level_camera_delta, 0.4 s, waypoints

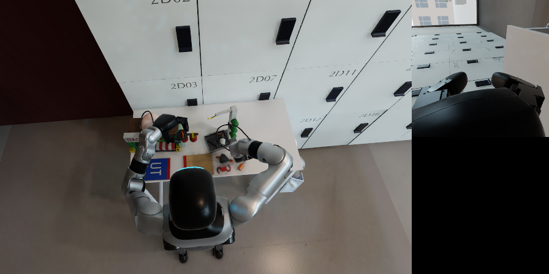R 190 938 410, 95 25 17, -25 97 -2, 32, tips -16 65 127, -16 105 125, -50 44 58. L -113 865 454, 54 82 -18, 57 -20 80, 41, tips 11 59 124, 13 109 132, 46 41 54. Camera 1085, -2 89 46, 100 2 0

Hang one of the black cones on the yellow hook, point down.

R500500500500500500508t500500500i500499500 L566485554475489471459i500500500
